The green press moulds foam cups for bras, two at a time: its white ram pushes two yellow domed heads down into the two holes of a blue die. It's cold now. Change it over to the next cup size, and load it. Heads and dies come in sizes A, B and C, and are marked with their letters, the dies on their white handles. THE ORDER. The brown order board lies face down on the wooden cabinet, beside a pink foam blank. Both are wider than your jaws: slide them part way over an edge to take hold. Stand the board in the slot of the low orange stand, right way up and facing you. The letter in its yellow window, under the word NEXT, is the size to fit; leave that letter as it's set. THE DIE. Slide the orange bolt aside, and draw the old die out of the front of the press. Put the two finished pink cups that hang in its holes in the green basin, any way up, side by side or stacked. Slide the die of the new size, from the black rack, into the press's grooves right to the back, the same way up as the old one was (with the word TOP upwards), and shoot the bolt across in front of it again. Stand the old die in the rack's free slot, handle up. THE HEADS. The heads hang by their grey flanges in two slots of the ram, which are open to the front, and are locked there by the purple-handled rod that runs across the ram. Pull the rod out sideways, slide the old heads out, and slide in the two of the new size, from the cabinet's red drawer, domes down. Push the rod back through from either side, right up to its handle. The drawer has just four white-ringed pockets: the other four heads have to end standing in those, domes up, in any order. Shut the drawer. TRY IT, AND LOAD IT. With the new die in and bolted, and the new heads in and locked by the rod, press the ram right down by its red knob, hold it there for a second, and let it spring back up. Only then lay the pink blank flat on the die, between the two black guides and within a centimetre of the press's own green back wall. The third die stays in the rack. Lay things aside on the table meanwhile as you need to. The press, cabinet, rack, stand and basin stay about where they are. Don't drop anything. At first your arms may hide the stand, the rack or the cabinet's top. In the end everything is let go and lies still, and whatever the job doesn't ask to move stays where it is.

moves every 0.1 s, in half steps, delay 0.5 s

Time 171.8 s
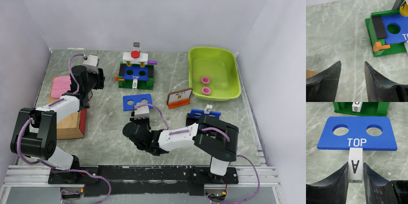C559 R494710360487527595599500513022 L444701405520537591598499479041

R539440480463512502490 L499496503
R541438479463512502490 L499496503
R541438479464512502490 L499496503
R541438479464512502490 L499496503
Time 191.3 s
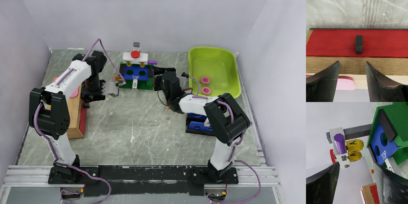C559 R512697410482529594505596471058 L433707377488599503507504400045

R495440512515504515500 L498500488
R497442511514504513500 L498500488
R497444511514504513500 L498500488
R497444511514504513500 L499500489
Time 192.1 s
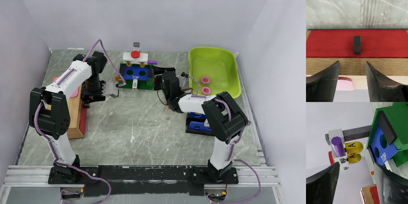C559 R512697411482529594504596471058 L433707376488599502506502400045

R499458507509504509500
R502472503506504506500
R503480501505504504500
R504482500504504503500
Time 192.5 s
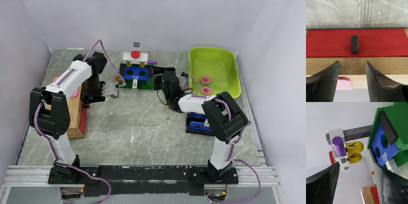C559 R511696412481527594503596473058 L433707375487599500506501400045

R504482500504504503500
R504484500
R504484500
R506484499
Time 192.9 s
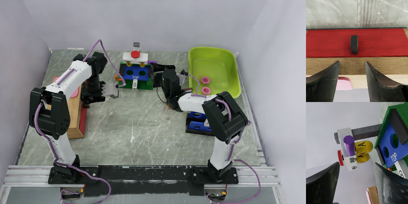C559 R511693413481524595500597476058 L433707375487599500506501400045

R507484501
R507484501
R506486499
R504484500
R504486500
R506486499
R506486499
R506486503 L498504501
R506486506 L497510499
R504488516 L497524499
R503490526 L495538498
R503498535 L494548501502498499500
R502512537 L493548508506498499500
R500522530 L496540514508498498500
R496522523 L495534516508498498500
R494518517496496497500 L495528519508498498500
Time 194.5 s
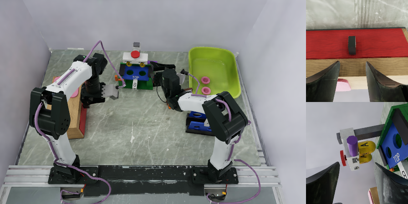C559 R511691414481522596499597477058 L433709373487599498507499400045

R495516516498494497500 L494526517508498498500
R495518516496494497500 L492526514506498499500
R496520514495496496500 L492524514506500499500
R495520512497496495500 L489524513506500499500
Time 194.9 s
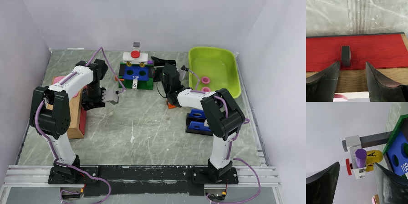C559 R512690420484521597497598479058 L432716372486599496507497400045

R493518508497496495500 L491520512
R496522505495496496500 L491516512
R497520502495496496500 L492510514
R497518499497496495500 L492508514
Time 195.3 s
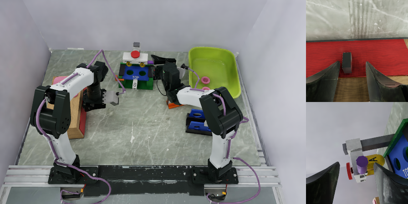C559 R512690422483520596497598479058 L432719372486599497507498400045

R497518499497496495500 L492506511
R496518500497498495500 L492506511
R496518500497498495500 L493506508
R497518499497498495500 L493506508
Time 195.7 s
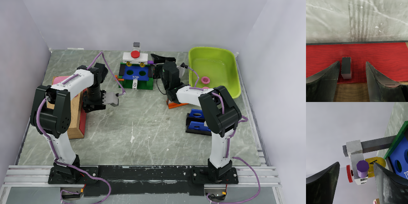C559 R512690424483520596496598479058 L432721372487599497507498400045

R495516498497496495500 L493504508
R495516498497496495500 L493504508
R495516498497496495500 L493504508
R496516500497496495500 L492504511
R496516500497496495500 L492504511
R497516499497498495500 L492504511
R497516499497498495500 L493504508
R497516499497498495500 L494502510
R496516500497496495500 L493502508
R495516498497496495500 L495502507
R495516498497496495500 L495502507
R497516499497498495500 L495502507
R497516499497498495500 L495502507
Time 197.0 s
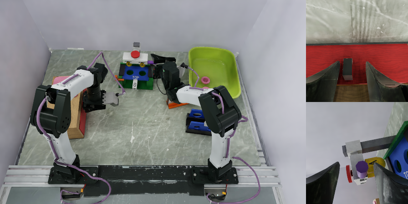C559 R512690424482520596496598479058 L431721373487599498508499400045

R497516499497498495500 L495502507
R495516498497496495500 L496502505
R495516498497496495500 L497502504
R495516498497496495500
R497514499497498495500
R497514499497498495500
R497514499497498495500
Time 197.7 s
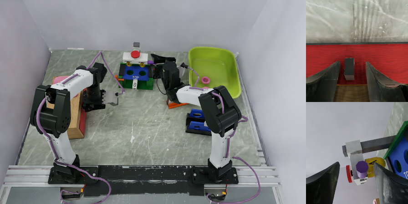C559 R512690424482520596496598479058 L431722373487599499508500400045

R497514499497498495500
R497514499497498495500
R497514499
R497512499
R497510499
R497510499
R499510498
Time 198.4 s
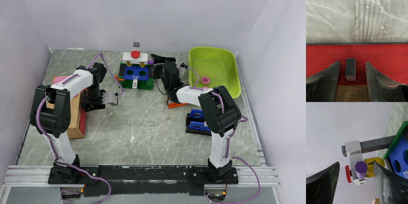C559 R511691424482520596497598479058 L431722374487599499507500400045

R499510498
R499510498
R499510498
R499510498
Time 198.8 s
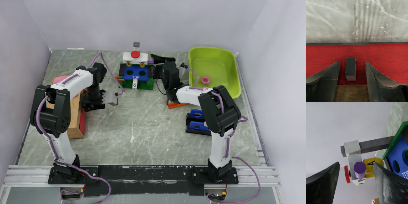C559 R511691424482521596498598479058 L431722374487599499507500400045

R499510498
R499510498
R499510498
R499510498
R499506498
R500504500
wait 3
R500500500500500500460 L500500500500500500460
R500500500500500500460 L500500500500500500460
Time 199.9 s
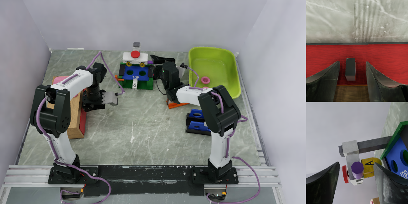C559 R511692424482522596499597478058 L431722374487599499507500400045

R500500500500500500463 L500500500500500500469
R500500500500500500490 L501500497500500500487
R500496500501500502493 L501500497500500500487
R500496500501500502494 L501500497500500500487
R500496500501500502494
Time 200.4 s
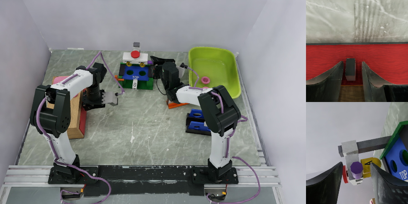C559 R511692424482522596499597478033 L431722374487599500507501400023

R504496500 L505500497
R509496500 L508500498
R522498499 L522500499
R536498498 L537500500
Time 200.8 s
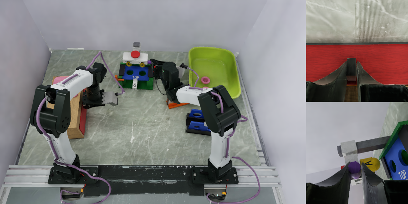C559 R511693424482522596499597477017 L431722374487599500507501400014

R550498495 L551500501
R567500493 L564500504
R580498492 L572498506
R587498493501508497490 L575498507
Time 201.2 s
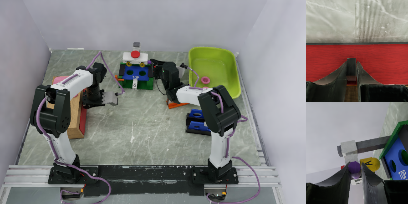C559 R511693424481522596499597477017 L431722374487599500507501400014

R586498491501508497490 L574498505
R586498491501508497504 L574498505
R586500491501508497500 L572498506
R579498490501508497500 L565498505
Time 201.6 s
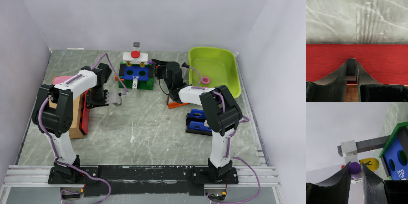C559 R514693424478522595499597477017 L435722374485599501507502400014

R568498490502508499490 L557498505
R559498490501508497490 L548498503
R551496490502508499504 L540498503
R544496489501508497500 L539498504
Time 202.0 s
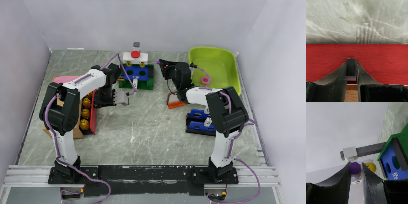C559 R523693424477522595499597477016 L444722375485599501507502400014

R544496489501508497500 L537498505497498495490
R540496489501508497490 L534498504499500494490
R539496488502508499490 L534498504499500494490
R539496488502508499504 L531498503499500494490
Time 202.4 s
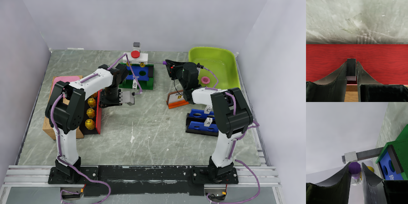C559 R530694424478523595499597477016 L450722375484599501507502400014

R534496488502508499500 L530498504499500494490
R530494488502506499500 L530498504499500494490
R525494488501506497490 L527498503499500494490
R523494487501506497490 L525498504499500494490
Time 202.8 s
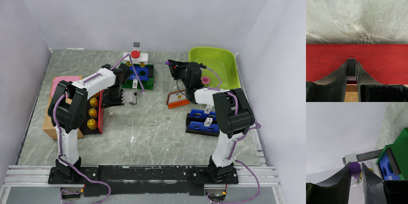C559 R534694424478523595499597476016 L452722375484599500507502400014

R521494488501508497504 L525498504499500494490
R521494488501508497500 L525498504499500494490
R521494488501508497500 L525498504499500494490
R521494488501508497500 L525498504499500494490
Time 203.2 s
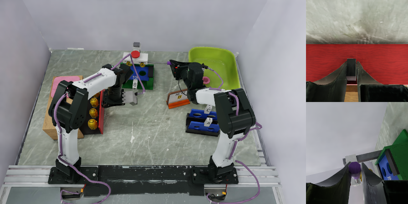C559 R535694424478523595498597476016 L453722375484599500507502400014

R521494488501508497490 L523498504499500494490
R521494488502508499490 L516498500501498493490
R519494489502506499504 L510498501501500493490
R510496492 L507498501501500493490
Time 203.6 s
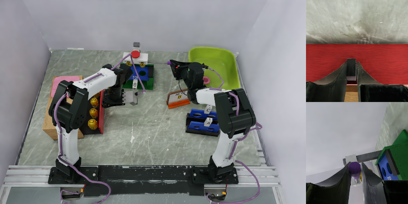C559 R536694424478523595498597476016 L453722376484599500507502400014

R504496495 L507498501499500494490
R502496495 L507498501501500493490
R502496495502502499490 L507498501501500493490
R502496495502502499504 L507498501499500494490
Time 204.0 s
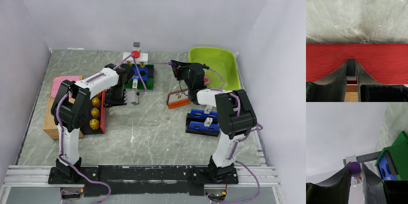C559 R538694423481523595499597476016 L455722376484599500507501400014

R502496495 L507498501501500493490
R502496495 L507498501501500493490
R502496495502502499490 L507498501501500493490
R503496496 L507498501501500493490
R501498497503500501504 L507498501499500494490
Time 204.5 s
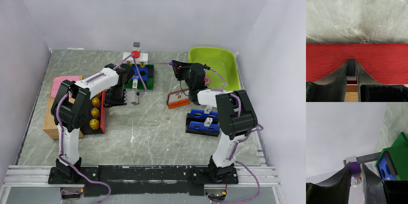C559 R538694423481523595499597476016 L455722376484599500507501400014

L509498500499500494490
L509498500501500493490
R498498501501498502490 L509498500501500493490
R497498502501498502504 L509498500499500494490
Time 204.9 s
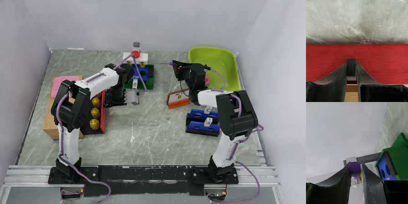C559 R539693423482523596499597476016 L455722376484599500507501400014

R498498501 L509494500499500494532
R497496499 L509490500499500494532
R500496500501498502490 L507472501500500496528
R502496499 L499452503
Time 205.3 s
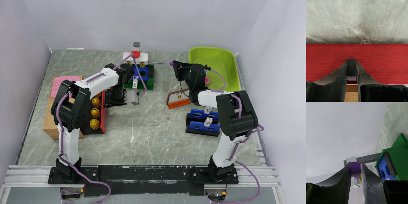C559 R539693422482523596499597477016 L455722376484599500507501400014

R504496500500498500504 L495426503
R504496500 L488406495
R504494500 L483400491500496504500
R502496499 L478398485500494504500
